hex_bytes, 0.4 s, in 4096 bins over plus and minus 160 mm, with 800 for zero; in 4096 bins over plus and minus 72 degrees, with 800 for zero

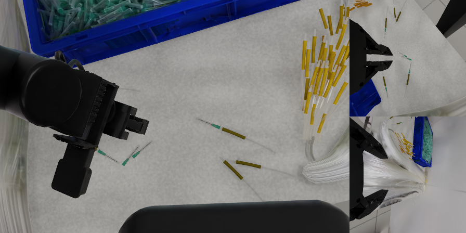R 437 699 103, -26 59 77, 94 -2 34, 103. L -219 813 140, 6 100 7, -93 3 35, 19. Camera 866, -17 97 18, 99 17 0

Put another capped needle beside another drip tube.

8008008008008008000008F26DB8847F4887ACACD6
